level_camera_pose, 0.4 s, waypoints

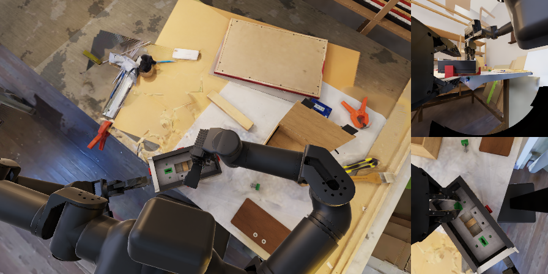R -8 892 170, 0 100 0, -93 0 36, 27. L -226 918 90, 97 0 24, 0 100 0, 65. Camera 957, 1 96 29, 100 -1 0
R498723293500600500407500536027 L443729273597500524500600500065

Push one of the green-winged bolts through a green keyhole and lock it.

R498723292500600499431500572000 L443729273597500524500600500066
